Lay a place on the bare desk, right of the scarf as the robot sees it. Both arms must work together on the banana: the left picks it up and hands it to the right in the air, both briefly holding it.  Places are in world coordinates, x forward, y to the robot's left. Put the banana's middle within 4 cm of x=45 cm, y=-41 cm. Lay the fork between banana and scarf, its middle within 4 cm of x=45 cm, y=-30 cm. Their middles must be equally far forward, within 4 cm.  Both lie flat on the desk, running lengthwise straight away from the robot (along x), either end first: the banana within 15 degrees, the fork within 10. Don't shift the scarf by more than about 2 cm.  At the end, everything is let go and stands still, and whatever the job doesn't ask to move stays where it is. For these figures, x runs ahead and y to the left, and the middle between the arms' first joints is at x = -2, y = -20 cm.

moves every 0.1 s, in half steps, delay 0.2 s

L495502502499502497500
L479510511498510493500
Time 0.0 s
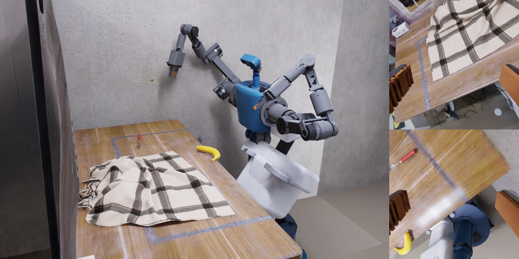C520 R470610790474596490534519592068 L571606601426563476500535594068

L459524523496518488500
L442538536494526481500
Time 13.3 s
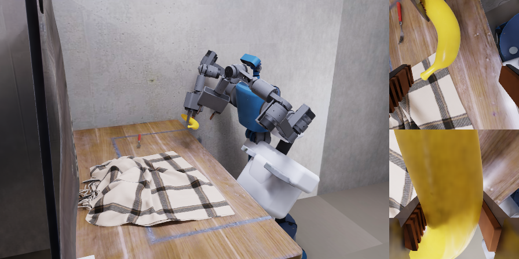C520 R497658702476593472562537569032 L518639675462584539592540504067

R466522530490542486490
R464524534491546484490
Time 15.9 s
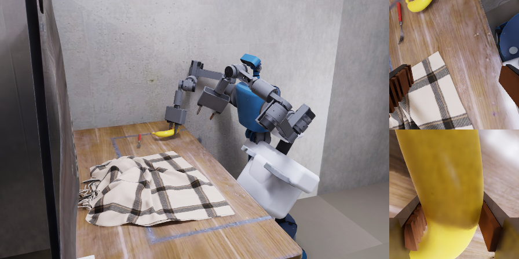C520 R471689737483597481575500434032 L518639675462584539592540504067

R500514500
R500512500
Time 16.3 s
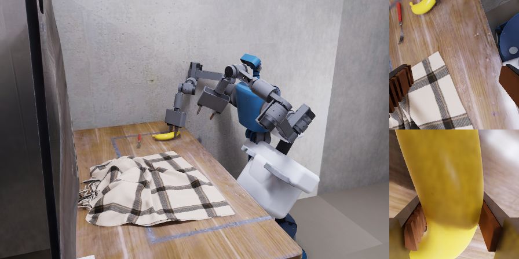C520 R471692737483597481575500434032 L518639675462584539592540504067

R500500500500500500512
hold
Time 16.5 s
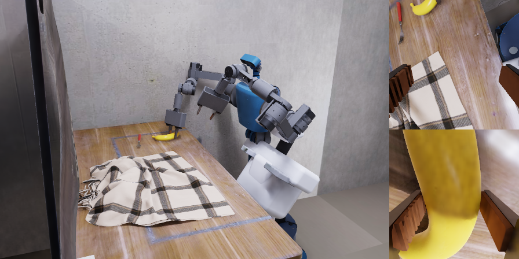C520 R471693737483597481575500434054 L518639675462584539592540504067

hold
hold
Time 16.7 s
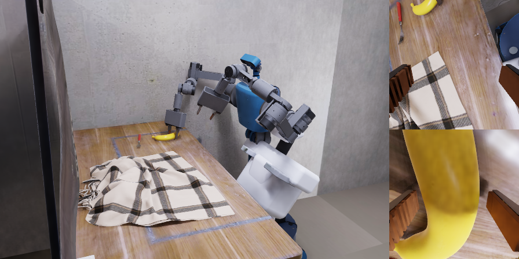C520 R471693737483597481575500434054 L518639675462584539592540504067

R502488501
R501476503
R501472503
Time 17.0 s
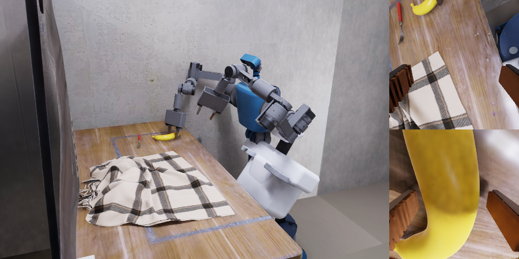C520 R471692737484597481575499434054 L518639675462584539592540504067

R503472503
R503472503
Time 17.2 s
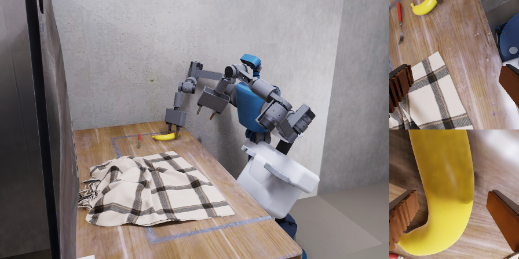C520 R472689737484597481575499434054 L518639675462584539592540504067

R501474503
R501474503
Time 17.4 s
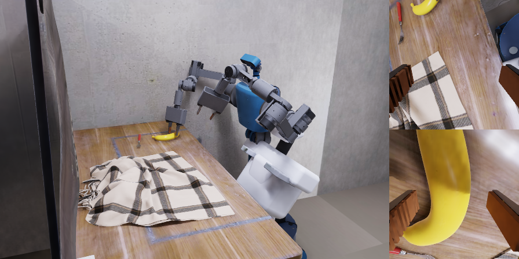C520 R472686737484597481575500434054 L518639675462584539592540504067

R503474503
R503474503
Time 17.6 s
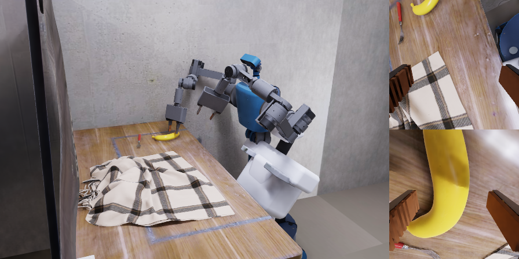C520 R472683738484597481575499434054 L518639675462584539592540504067

R501472503
R501472503
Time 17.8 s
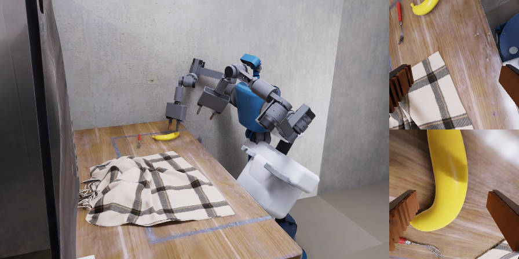C520 R473680738484597481575500434054 L518639675462584539592540504067

R503474503
R501486503
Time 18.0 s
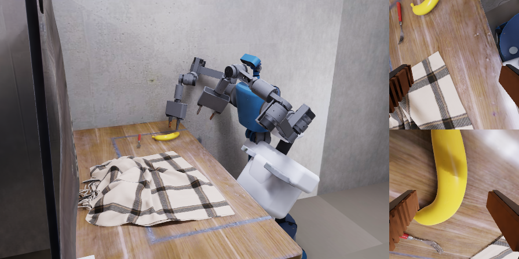C520 R473677738484597481575500433054 L518639675462584539592540504067

hold
hold
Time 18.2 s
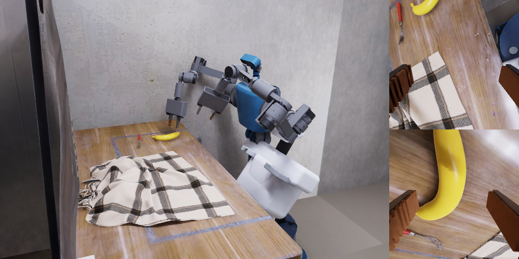C520 R473675739483597481575500434054 L518639675462584539592540504067

hold
R498500499
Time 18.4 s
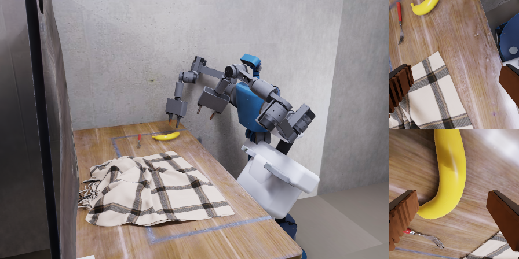C520 R473675739483597481575500434054 L518639675462584539592540504067

R495502496499496497500
R491504490495492496500
R485506488493490495500
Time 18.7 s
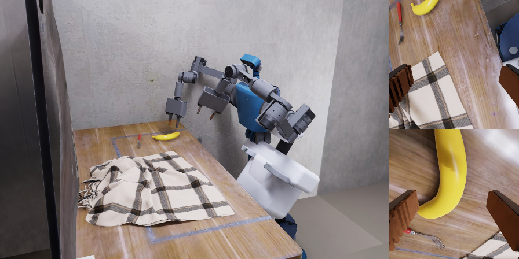C520 R472675739484597481576499435054 L518639675462584539592540504067

R478506485491486495500
R472506483489484494500
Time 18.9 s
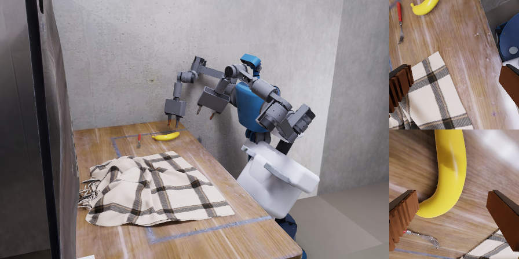C520 R471676737487597478579496438054 L518639675462584539592540504067

R466508481487484495500
R460508481484484496500
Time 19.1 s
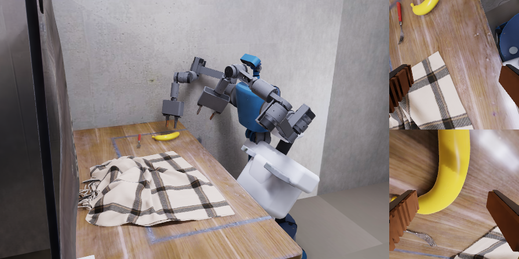C520 R468677735491596473582492444054 L518639675462584539592540504067

R455508483482482498500
R450508486480482501500
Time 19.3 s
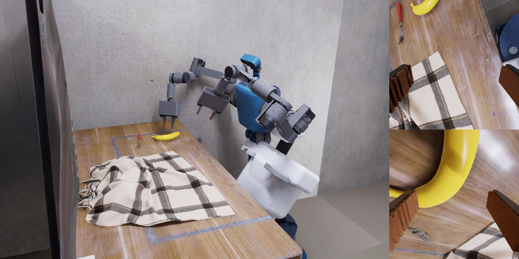C520 R463677733494594467586488450054 L518639675462584539592540504067

R444508490482484504500
R438508494481486506500
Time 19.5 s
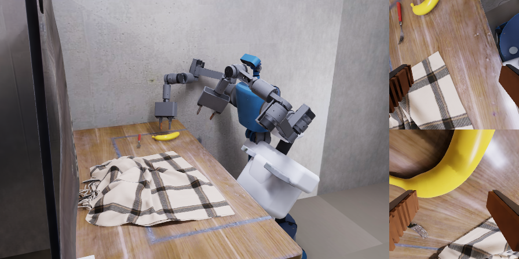C520 R458678731497591459590485459054 L518639675462584539592540504067

R435508497480488508500
R433508503481488510500
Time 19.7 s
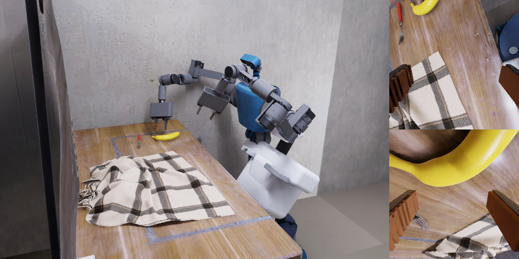C520 R451679731497588453593484465054 L518639675462584539592540504067

R433508507483490513500
R435508510484494513500
